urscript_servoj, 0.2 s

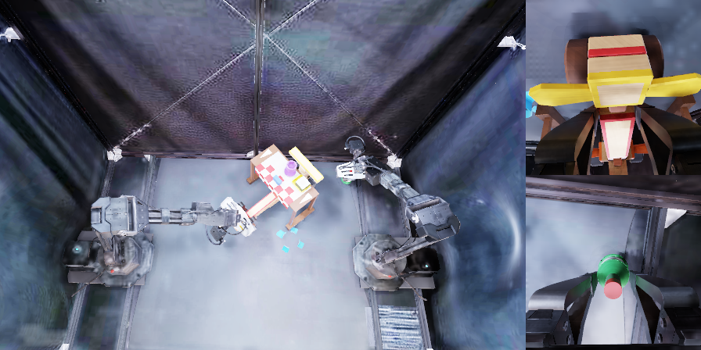R joints -72 -1 38 -5 40 16, 329 -373 58, 25 2 -97, 10 -100 1, 35. L joints 14 14 22 27 29 132, 157 18 59, 32 -38 -87, 77 64 0, 31. Camera -228 6 1245, 42 -3 -91, 1 -100 3
servoj([-1.2622, -0.0239, 0.6600, -0.0909, 0.6937, 0.2861]) # right
rq_move(107) # right
servoj([0.2379, 0.2473, 0.3824, 0.4781, 0.5090, 2.3056]) # left
rq_move(125) # left

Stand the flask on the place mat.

servoj([-1.2657, -0.1767, 0.6984, -0.0733, 0.7919, 0.2571]) # right
rq_move(163) # right
rq_move(180) # left
